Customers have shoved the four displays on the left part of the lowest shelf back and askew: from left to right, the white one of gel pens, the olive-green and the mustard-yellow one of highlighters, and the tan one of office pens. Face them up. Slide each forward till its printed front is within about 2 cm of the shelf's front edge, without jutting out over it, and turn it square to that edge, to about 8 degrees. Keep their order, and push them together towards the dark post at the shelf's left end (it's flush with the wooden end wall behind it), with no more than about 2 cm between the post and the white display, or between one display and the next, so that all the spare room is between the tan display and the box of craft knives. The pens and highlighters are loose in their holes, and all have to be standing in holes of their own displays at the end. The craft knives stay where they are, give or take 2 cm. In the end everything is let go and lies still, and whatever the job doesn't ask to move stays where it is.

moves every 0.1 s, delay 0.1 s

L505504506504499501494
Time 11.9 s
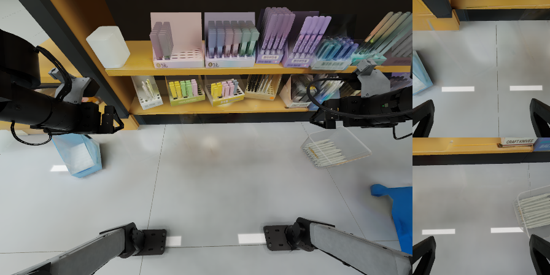C557 R587567314501586551600499501098 L428571312500589546600499501098

L509508513507497501494
L519514527516494503482
L525513541526491504485
L531515555536487505474
L532512569543483505481
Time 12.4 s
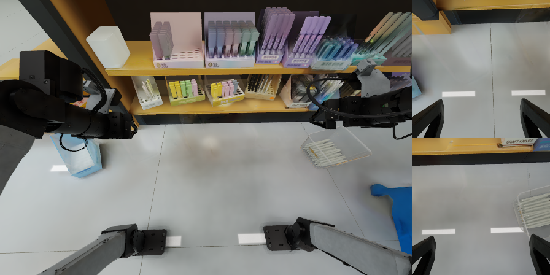C557 R587567314501586551600499501098 L437582317498585552600502501074

L531508578549480505472
L530501582553478504481
L523494581554477502473
L517488577555478501482
L506481575550482500487
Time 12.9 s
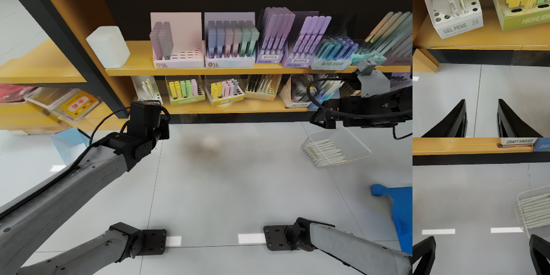C557 R587567314501586551600499501098 L453601340481557580598511515029

L500478574545487500495
L493475566538492500494
L489471554533496500500
L487461542528497500500
L491459533524498499500
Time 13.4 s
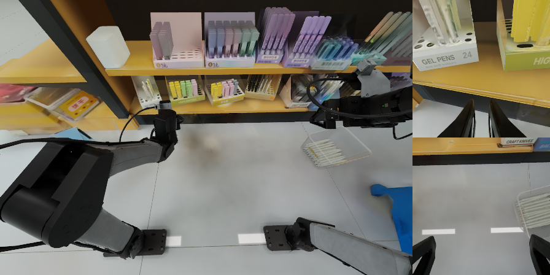C557 R587567314501586551600499501098 L453609363470526592596507529017

L498465520518500499500
L500474512512501500500
L499481508508500500500
L499485507506500500500
L499488506505500500500
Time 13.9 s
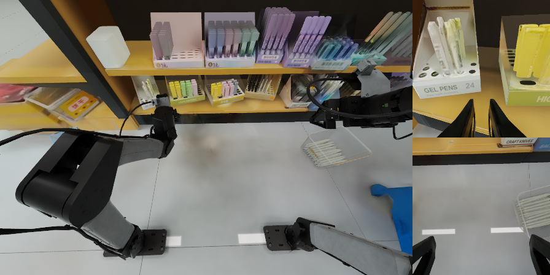C557 R587567314501586551600499501098 L452602368469513594595502531017

L499489506505500500500
L499491505504500500500
L499494504
L500497502
hold
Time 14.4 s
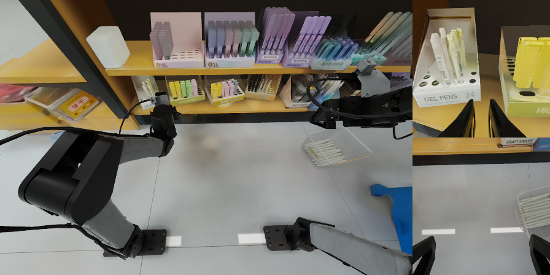C557 R587567314501586551600499501098 L451599369469509595595501531017

hold
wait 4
L497501507498500500500
L493500515497500499500
L488501528496500499505
L485503536494500499505
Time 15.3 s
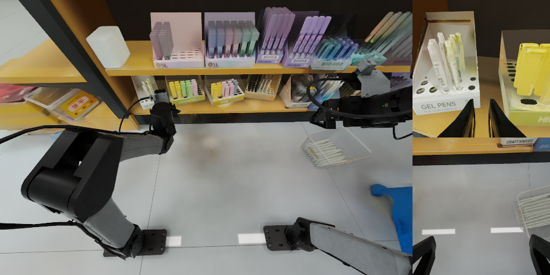C557 R587567314501586551600499501098 L450598373469508595595501531018

L488507535494500499500
L491510529494501499500
L496511520495501499500
L498510515495501499500
L499508508496501499500
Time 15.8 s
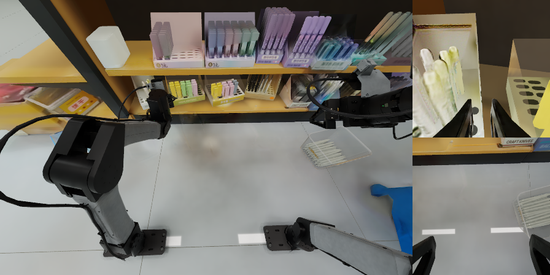C557 R587567314501586551600499501098 L445597386468511594595501532021

L500506503497501499500
L500506500
L500505500
L499505500
L499505500
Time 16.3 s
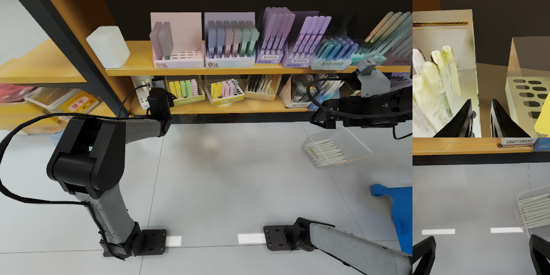C557 R587567314501586551600499501098 L445598387469512594595502531021

L499504500
L499502500
hold
hold
hold
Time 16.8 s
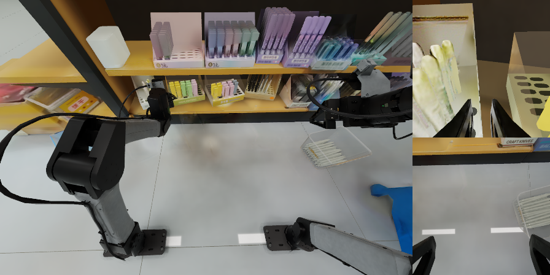C557 R587567314501586551600499501098 L445599387469514594595501531021

hold
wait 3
L500500500500500500479
L500500500500500500479
L500500500500500500493
hold
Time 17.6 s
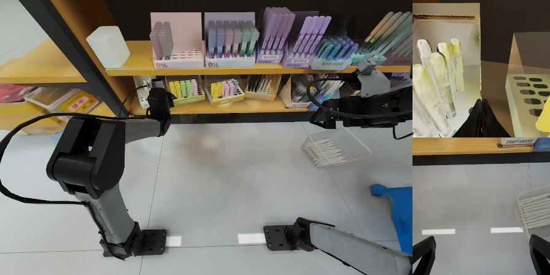C557 R587567314501586551600499501098 L445599387470514594595501530002

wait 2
L497500497500502501499
L494499494500505501499
L487499489500509501499
L481499482500513501499
L476499477499515502499
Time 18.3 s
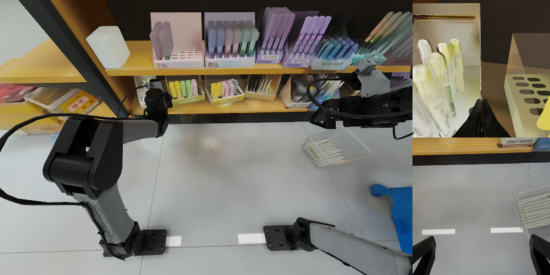C557 R587567314501586551600499501098 L442599386477513597597499523002

L475499476499517502499
L481498478499517502499
L488498480499517502499
L496498484500514501499
L499498487500511501499
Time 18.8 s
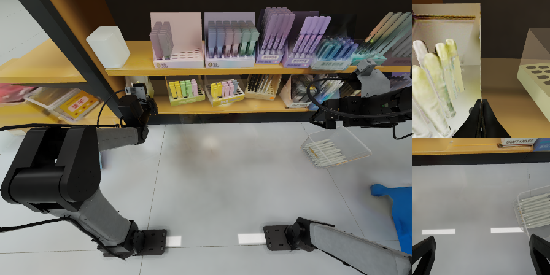C557 R587567314501586551600499501098 L432599380494514599600499506002

L502498490500508501499
L503498491500505501499
L502498492
L502498492
L502498492
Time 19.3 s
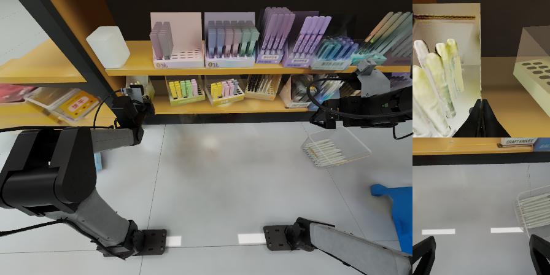C557 R587567314501586551600499501098 L432599379499513599600499501002

L502498492
L502498493
L501498496
L501498498
L500498500
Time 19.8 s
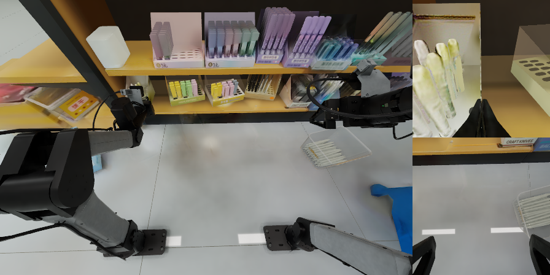C557 R587567314501586551600499501098 L432599377500514599600500500002

L500498500
L500498500
L500498500
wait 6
L500498500500500500515
L500498500500500500515
L500498501500500500511
